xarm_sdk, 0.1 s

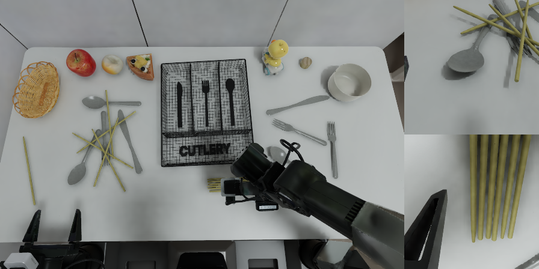R 191 -151 45, 9 1 -100, 100 2 9, 54. L 129 336 96, 99 -1 -11, 0 -100 8, 92. Camera 147 1 699, 27 -1 -96, -2 -100 1
right.set_servo_cartesian([191.3, -151.4, 45.3, 174.6, -0.4, 91.2])
right.set_gripper_position(500)
left.set_servo_cartesian([129.0, 336.3, 95.6, 143.6, -81.8, 36.1])
left.set_gripper_position(850)

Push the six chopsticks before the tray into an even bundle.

right.set_servo_cartesian([196.0, -143.9, 43.5, 177.6, 0.1, 91.2])
right.set_gripper_position(502)
